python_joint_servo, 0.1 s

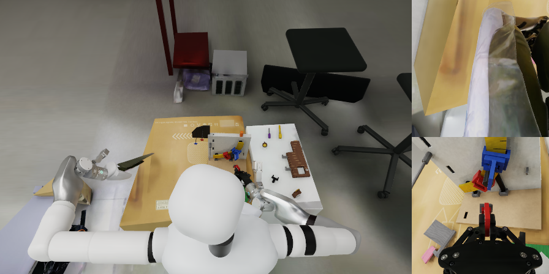R joints 9 56 -57 -118 -8 31 -16, 422 -136 87, 86 32 -39, 14 -89 -43, 6. L joints -38 85 55 -82 -31 0 -66, 384 417 113, 19 -48 -86, 19 -84 51, 70. Camera -160 33 1250, 56 -1 -83, -4 -100 -1
right.servo_j([0.150, 0.975, -1.002, -2.057, -0.135, 0.540, -0.277])
right.gripper.move(0.006)
left.servo_j([-0.656, 1.478, 0.952, -1.432, -0.547, 0.007, -1.152])
left.gripper.move(0.070)

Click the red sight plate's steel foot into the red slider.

right.servo_j([0.101, 0.842, -0.989, -1.986, -0.119, 0.533, -0.412])
right.gripper.move(0.000)
